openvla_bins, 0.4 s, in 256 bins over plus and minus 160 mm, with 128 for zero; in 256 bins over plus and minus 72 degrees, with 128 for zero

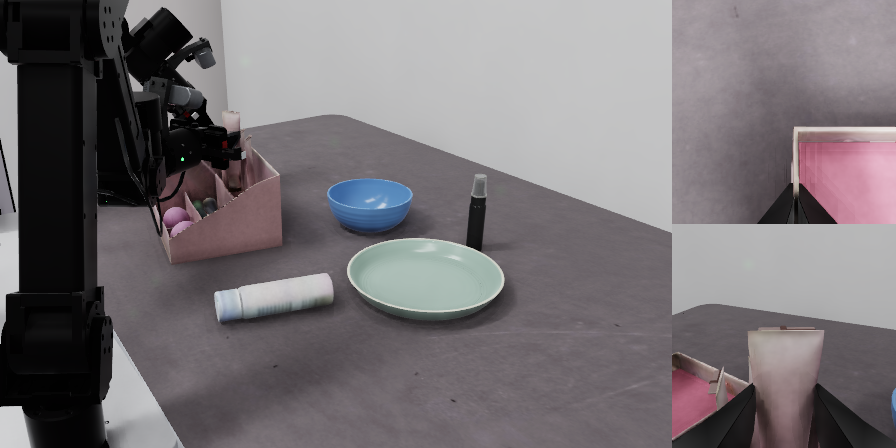R -163 -133 958, 52 -33 79, 86 21 -47, 28. L -214 -159 1117, 59 60 53, 38 37 -85, 2. Camera 415, 0 -92 -40

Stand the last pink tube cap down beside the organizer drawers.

128 152 136 128 128 128 0 128 128 128 128 128 128 0
